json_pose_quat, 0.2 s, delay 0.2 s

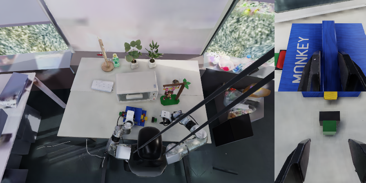R 260 -105 60, 5 67 -74, 99 -11 -3, 50. L 286 110 71, 80 -11 -60, -13 -99 1, 18. Camera -84 47 1137, 47 3 -88, 5 -100 -1
{"right": {"position": [0.260, -0.105, 0.060], "rotation": [0.251, -0.698, -0.619, -0.259], "gripper": 0.050}, "left": {"position": [0.286, 0.110, 0.071], "rotation": [0.034, 0.891, -0.056, 0.448], "gripper": 0.018}}

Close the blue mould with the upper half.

{"right": {"position": [0.262, -0.105, 0.063], "rotation": [0.265, -0.686, -0.617, -0.281]}, "left": {"position": [0.284, 0.087, 0.069], "rotation": [0.033, 0.889, -0.061, 0.454], "gripper": 0.000}}
